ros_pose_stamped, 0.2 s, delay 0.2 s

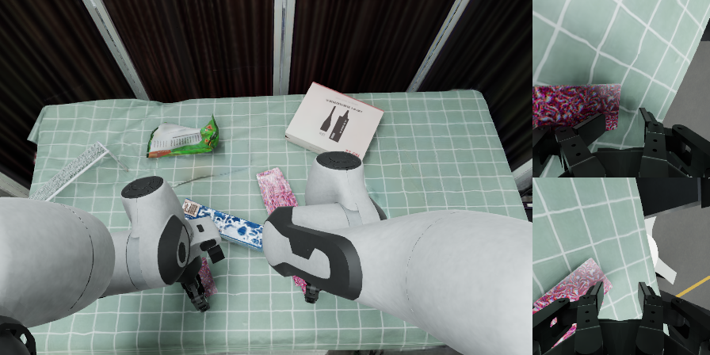R 305 -86 58, -47 2 -88, -86 19 47, 40. L 275 154 16, -43 -19 -88, -75 -48 46, 40. Camera 199 -3 878, 39 3 -92, 6 -100 -1
right_pose: {position: {x: 0.3053, y: -0.0858, z: 0.0584}, orientation: {x: 0.615, y: -0.749, z: -0.164, w: 0.182}}
right_gripper: {position: 0.0402}
left_pose: {position: {x: 0.2748, y: 0.1542, z: 0.0165}, orientation: {x: 0.848, y: -0.473, z: -0.143, w: 0.193}}
left_gripper: {position: 0.0399}

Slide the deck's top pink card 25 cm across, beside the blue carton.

right_pose: {position: {x: 0.3064, y: -0.0797, z: 0.0548}, orientation: {x: 0.608, y: -0.754, z: -0.167, w: 0.182}}
right_gripper: {position: 0.0403}
left_pose: {position: {x: 0.2695, y: 0.1598, z: 0.0175}, orientation: {x: 0.842, y: -0.480, z: -0.155, w: 0.193}}
left_gripper: {position: 0.0400}
